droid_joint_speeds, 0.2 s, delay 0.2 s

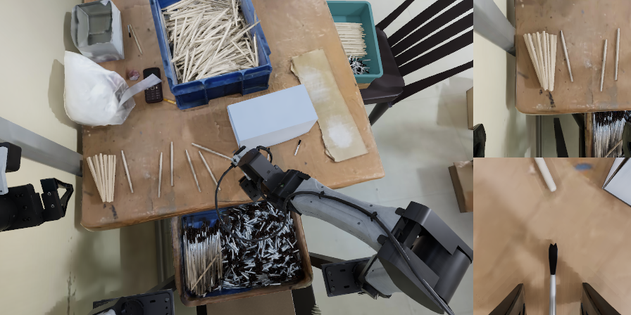R joints 41 105 58 -16 3 5, 312 -48 14, 37 26 -89, 58 -81 1, 39. L joints 14 78 98 -84 6 12, 276 359 294, 45 -1 -89, 0 -100 1, 98. Camera 150 12 760, 29 -4 -96, -15 -99 0

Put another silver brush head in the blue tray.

[0.00, 0.01, 0.01, -0.01, 0.01, 0.01, 0.65, 0.00, 0.00, 0.00, 0.00, 0.00, 0.00, 0.00]
